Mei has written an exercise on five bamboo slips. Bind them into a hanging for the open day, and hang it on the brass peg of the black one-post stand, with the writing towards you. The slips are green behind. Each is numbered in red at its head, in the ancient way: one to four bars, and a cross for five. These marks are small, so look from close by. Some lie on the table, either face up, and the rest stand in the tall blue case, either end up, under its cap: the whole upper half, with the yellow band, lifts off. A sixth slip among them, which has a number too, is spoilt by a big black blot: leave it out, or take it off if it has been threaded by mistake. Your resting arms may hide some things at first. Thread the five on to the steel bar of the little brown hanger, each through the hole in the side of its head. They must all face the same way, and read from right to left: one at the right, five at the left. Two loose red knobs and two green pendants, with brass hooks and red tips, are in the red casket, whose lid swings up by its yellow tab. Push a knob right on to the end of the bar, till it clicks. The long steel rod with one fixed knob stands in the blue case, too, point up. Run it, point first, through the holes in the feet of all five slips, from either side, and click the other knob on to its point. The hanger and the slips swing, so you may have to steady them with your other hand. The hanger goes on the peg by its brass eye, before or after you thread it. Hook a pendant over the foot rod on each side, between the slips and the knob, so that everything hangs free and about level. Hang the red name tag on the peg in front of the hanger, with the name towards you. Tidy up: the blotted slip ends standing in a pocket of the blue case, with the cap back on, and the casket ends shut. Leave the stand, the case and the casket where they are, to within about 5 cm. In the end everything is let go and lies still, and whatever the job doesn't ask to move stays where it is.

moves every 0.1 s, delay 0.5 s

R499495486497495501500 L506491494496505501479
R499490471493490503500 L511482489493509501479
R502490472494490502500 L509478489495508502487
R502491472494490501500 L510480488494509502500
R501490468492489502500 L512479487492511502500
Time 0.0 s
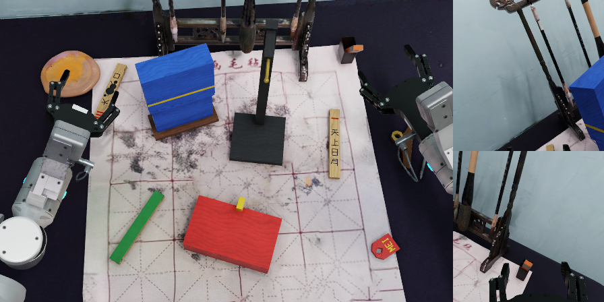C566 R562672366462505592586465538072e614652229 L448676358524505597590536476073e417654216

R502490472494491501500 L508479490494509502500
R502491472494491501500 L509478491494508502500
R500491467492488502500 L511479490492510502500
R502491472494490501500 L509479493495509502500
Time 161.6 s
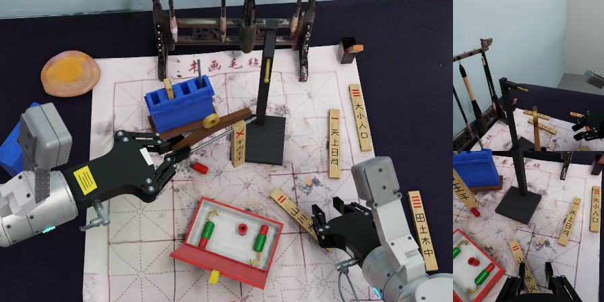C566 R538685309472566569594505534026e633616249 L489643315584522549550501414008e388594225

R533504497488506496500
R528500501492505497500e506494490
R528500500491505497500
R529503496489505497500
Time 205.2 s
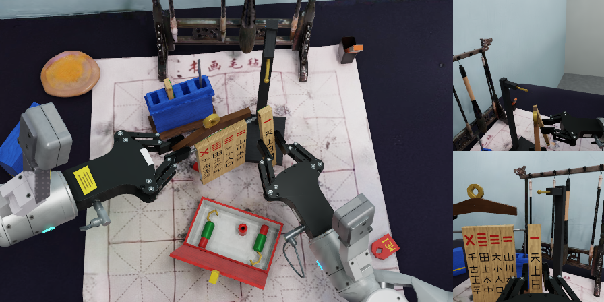C566 R514662327449484585586499551018e616635255 L489643315584522549551501414008e388594225

R491500495
R495500497
R495500497
R494501497
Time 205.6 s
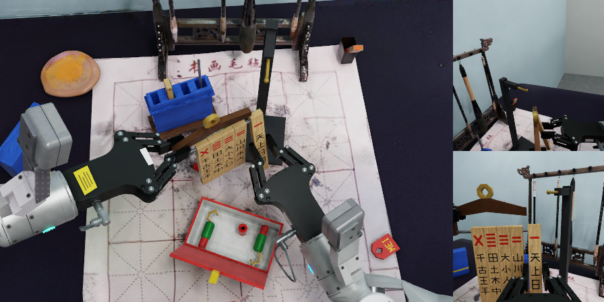C566 R510661325449484585586498551018e614636256 L489643315584522549551501414008e388594225

R493501496
R493501496
R496500497
R498500499
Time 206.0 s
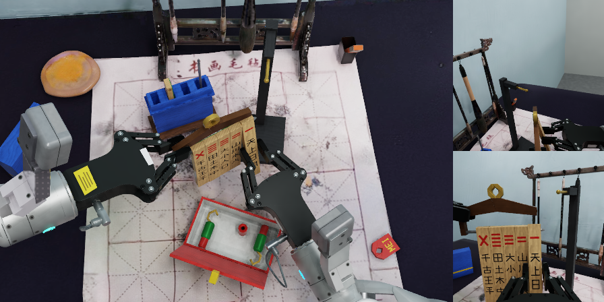C566 R508661323449484585586499551018e612637256 L489643315584522549551501414008e388594225

hold
hold
R500500500500500500514
R500500500500500500510
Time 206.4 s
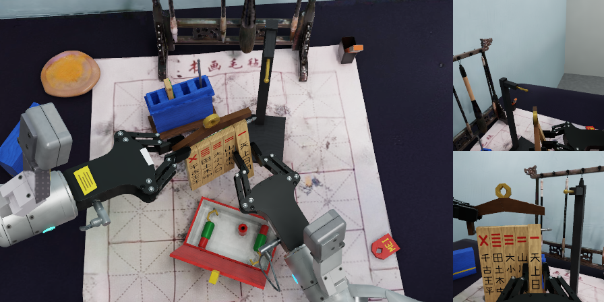C566 R505661322449484585586499551018e611638256 L489643315584522549550501414008e388594225

R500501500500500500507
hold
R500500500
hold
hold
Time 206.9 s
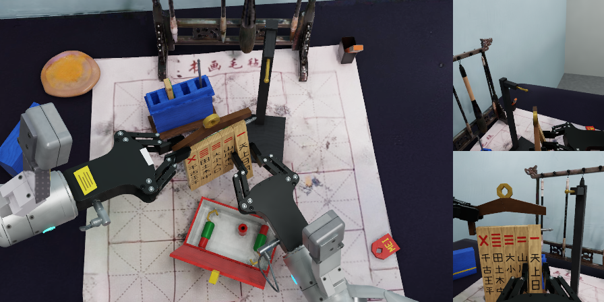C566 R505661322449484585586499551023e611638256 L489643315584522549550501414008e388594225

hold
R506502489
R512504478
R513514488494496495500
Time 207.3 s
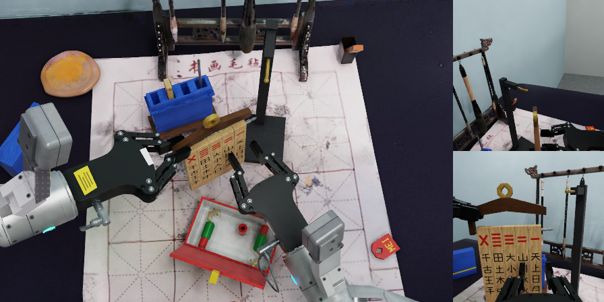C566 R505662322449484585586499551027e611638256 L489643315584522549550501414008e388594225

R512520503490493490500
R514516512490492489500
R513516512490492489500
R512515512491492488500e518478498 L495496498
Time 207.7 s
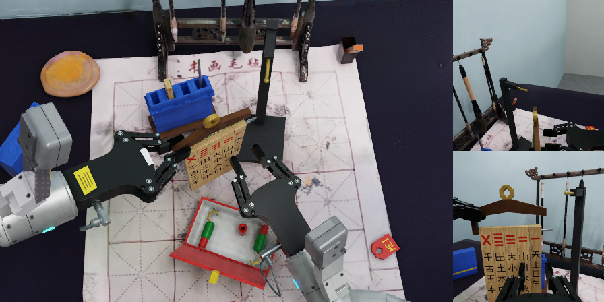C566 R506661319449483584586498551027e613637256 L489643315584522549550501414008e388594225

R509515512490492488500e514481498 L490492495500499500493
R506514513490493489500 L484486493500497500493
R501513512491492490500 L481483491
R495514512491492490500 L480480491501498499493
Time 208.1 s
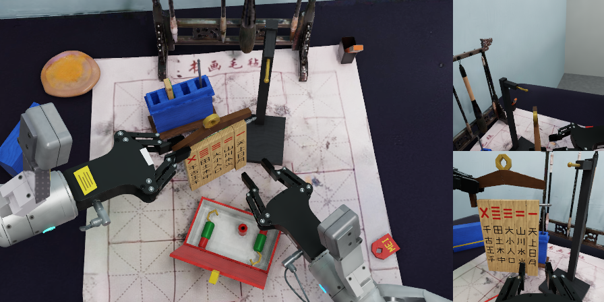C566 R510670319439503579579496561027e620631254 L489643315584522549550501414008e388594225

R491514513490492489500 L480481492502497499493
R483512512490491489500 L482482492501497499493
R479512513491491490500 L483483492
R477512511492492491500 L486484494501498500493
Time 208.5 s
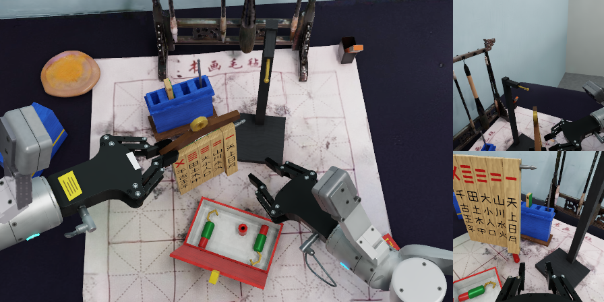C566 R512679322432526568569493572027e625623255 L485640313583523550552500414008e386594218

R478510510493493492500 L488487496
R481506508494494494500 L492490496
R485504507496496495500 L494493498
R488504506496497495500 L495495498
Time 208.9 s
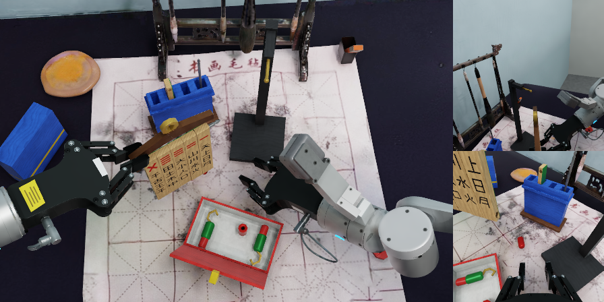C566 R507687325430549553558495581027e621619262 L477634309582522553554500416008e385596206

R489504504497497496500 L496496499
R491502505498497497500 L497497499
R493503503498498498500 L498497499501499500493
R494503504498499498500 L498497499
